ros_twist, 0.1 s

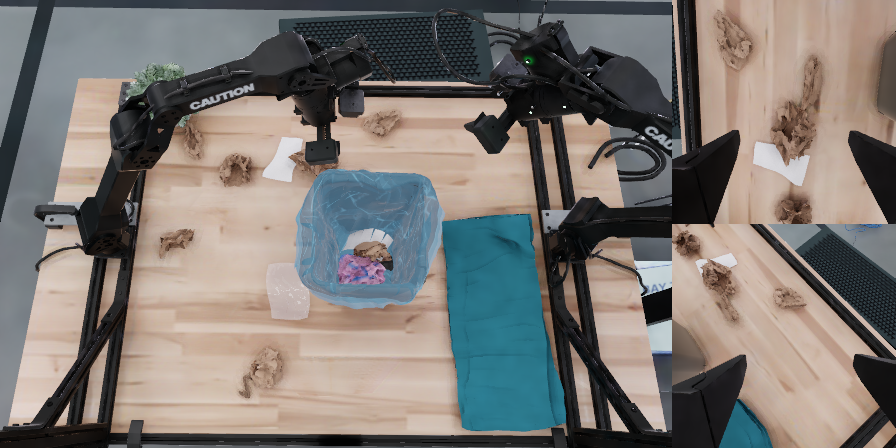R 176 -246 249, 36 45 -82, 78 -62 0, 79. L 176 23 173, 9 -21 -97, -100 -4 -8, 79. Camera -298 11 1019, 32 0 -95, 1 -100 1

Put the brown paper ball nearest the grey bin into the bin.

right_twist: {linear: {x: 0.000, y: 0.000, z: 0.000}, angular: {x: 0.00, y: 0.00, z: 0.00}}
right_gripper: {position: 0.079}
left_twist: {linear: {x: 0.010, y: 0.079, z: -0.146}, angular: {x: 0.64, y: 0.26, z: -0.44}}
left_gripper: {position: 0.080}
